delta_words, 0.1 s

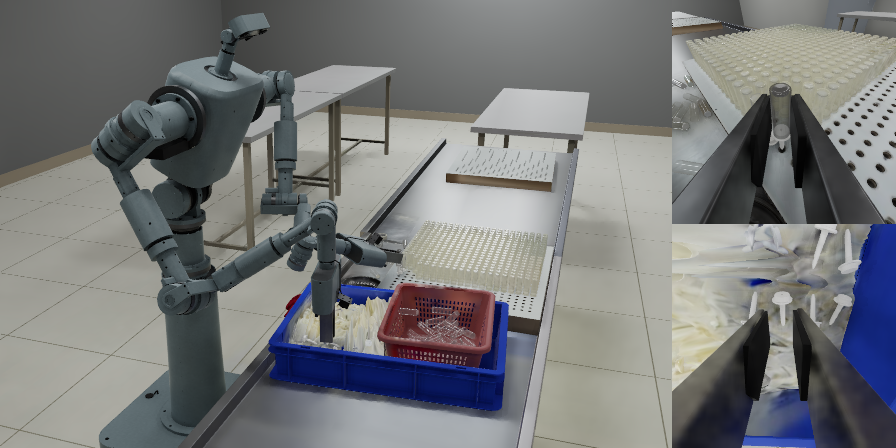R -20 808 1459, 1 100 0, -16 0 -99, 17. L 174 787 1879, 82 34 46, 48 2 -88, 14. Camera 889, 0 34 94, 100 0 0

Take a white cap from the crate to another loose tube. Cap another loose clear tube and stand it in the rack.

R tipaway 0 open 1 L down 6 tipaway 0 close 14
